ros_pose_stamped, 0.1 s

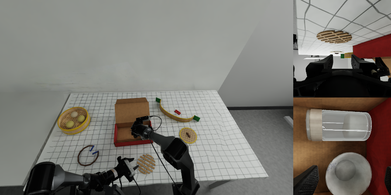R 346 -79 70, 33 -20 -92, 6 -97 23, 80. L 146 -14 81, 48 -72 -50, 83 55 1, 43. Camera -94 -61 910, 68 -4 -73, -4 -100 2
right_pose: {position: {x: 0.3461, y: -0.0785, z: 0.0701}, orientation: {x: 0.979, y: 0.050, z: 0.160, w: 0.112}}
right_gripper: {position: 0.0799}
left_pose: {position: {x: 0.1456, y: -0.0140, z: 0.0806}, orientation: {x: 0.411, y: 0.763, z: -0.233, w: 0.441}}
left_gripper: {position: 0.0430}

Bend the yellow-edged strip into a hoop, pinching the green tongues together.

right_pose: {position: {x: 0.3567, y: -0.1139, z: 0.1291}, orientation: {x: 0.979, y: -0.033, z: 0.186, w: 0.081}}
right_gripper: {position: 0.0781}
left_pose: {position: {x: 0.1454, y: -0.0140, z: 0.0804}, orientation: {x: 0.411, y: 0.763, z: -0.233, w: 0.441}}
left_gripper: {position: 0.0436}
